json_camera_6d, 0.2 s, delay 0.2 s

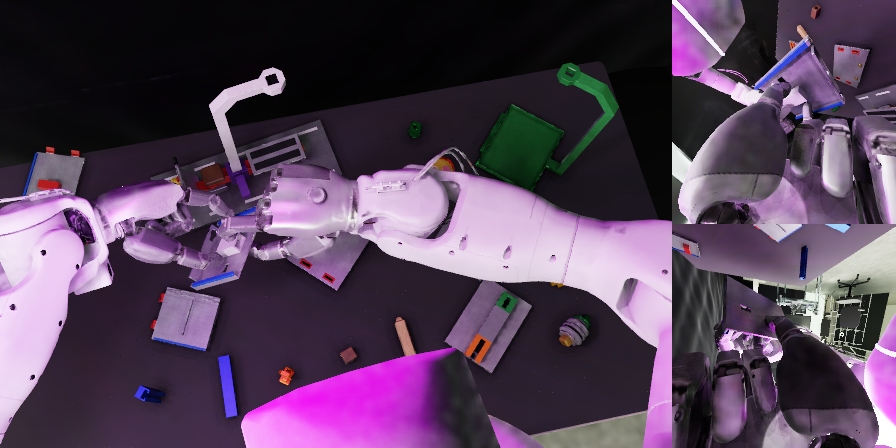R -124 24 841, -75 32 58, 63 59 50, 14, tips -45 -82 197, -44 -104 196, -28 -77 98, -6 -78 91, 12 -85 82. L -149 26 852, 70 49 51, 18 -82 54, 35, tips -48 75 197, -47 118 197, -26 79 99, -6 81 93, 13 87 83. Camera 1059, 0 -30 -96
{"right": {"position": [-0.124, 0.024, 0.841], "rotation": [0.183, -0.742, 0.645, 0.631, 0.592, 0.501], "gripper": 0.014, "thumb": [-0.045, -0.082, 0.197], "index": [-0.044, -0.104, 0.196], "middle": [-0.028, -0.077, 0.098], "ring": [-0.006, -0.078, 0.091], "little": [0.012, -0.085, 0.082]}, "left": {"position": [-0.149, 0.026, 0.852], "rotation": [-0.687, 0.285, 0.669, 0.182, -0.824, 0.537], "gripper": 0.035, "thumb": [-0.048, 0.075, 0.197], "index": [-0.047, 0.118, 0.197], "middle": [-0.026, 0.079, 0.099], "ring": [-0.006, 0.081, 0.093], "little": [0.013, 0.087, 0.083]}}

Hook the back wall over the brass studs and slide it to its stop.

{"right": {"position": [-0.121, 0.023, 0.848], "rotation": [0.201, -0.747, 0.633, 0.649, 0.586, 0.485], "gripper": 0.000, "thumb": [-0.045, -0.082, 0.197], "index": [-0.044, -0.104, 0.196], "middle": [-0.028, -0.077, 0.098], "ring": [-0.006, -0.078, 0.091], "little": [0.012, -0.085, 0.082]}, "left": {"position": [-0.169, 0.011, 0.837], "rotation": [-0.684, 0.283, 0.672, 0.184, -0.824, 0.535], "gripper": 0.037, "thumb": [-0.048, 0.076, 0.197], "index": [-0.047, 0.117, 0.196], "middle": [-0.026, 0.079, 0.099], "ring": [-0.006, 0.081, 0.093], "little": [0.013, 0.087, 0.083]}}
